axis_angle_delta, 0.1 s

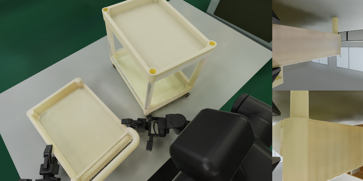R 392 0 82, 74 68 0, 0 0 100, 74. L 527 333 102, 78 -62 2, -1 1 100, 76. Camera 112 164 980, 37 -34 -86, -68 -73 0

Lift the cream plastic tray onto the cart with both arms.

right position: 0.4 0.6 0.1; rotation: 0.80 0.53 -0.29 0.4; gripper: 7.5
left position: -0.1 0.1 -0.3; rotation: 0.77 0.64 -0.01 0.6; gripper: 3.5
